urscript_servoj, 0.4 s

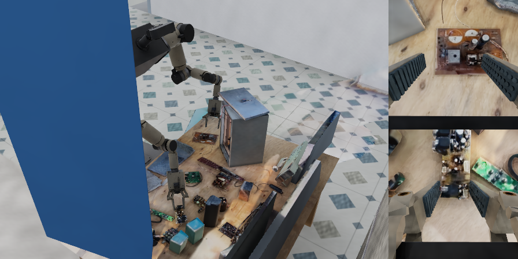R joints 4 96 140 37 52 -50 -47, 506 -302 37, 31 -28 -91, -73 -68 -4, 42. L joints 35 80 -75 -91 -37 79 55, 300 342 67, 18 -49 -85, -94 -34 -1, 75. Camera 1230 -1235 1304, -46 68 -56, 83 56 0
servoj([0.0716, 1.6804, 2.4520, 0.6486, 0.9030, -0.8720, -0.8203]) # right
rq_move(113) # right
servoj([0.6024, 1.4021, -1.3016, -1.5863, -0.6499, 1.3786, 0.9662]) # left
rq_move(3) # left

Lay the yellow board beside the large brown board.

servoj([0.1424, 1.6498, 2.4264, 0.7891, 0.9022, -0.9212, -0.7489]) # right
rq_move(161) # right
rq_move(0) # left
